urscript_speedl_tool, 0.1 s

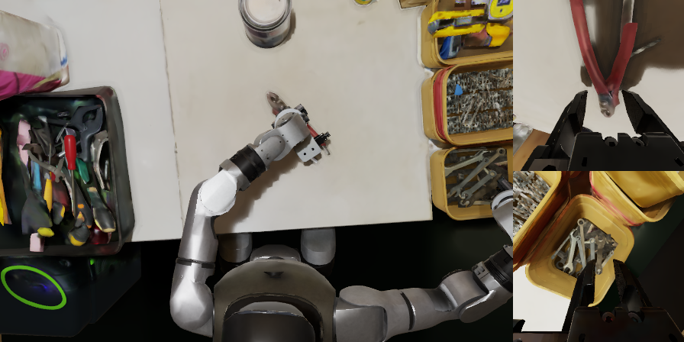R 467 750 -112, 44 89 12, 63 -21 -75, 24. L 26 851 42, 1 98 19, -82 12 -56, 49. Camera 874, -6 99 -9, 100 6 0

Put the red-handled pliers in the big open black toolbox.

speedl(in_tool([0.000, 0.000, 0.000, 0.00, 0.00, 0.00]), a=5) # right
rq_move(179) # right
speedl(in_tool([0.007, 0.002, 0.011, 0.00, 0.00, 0.00]), a=5) # left
rq_move(99) # left
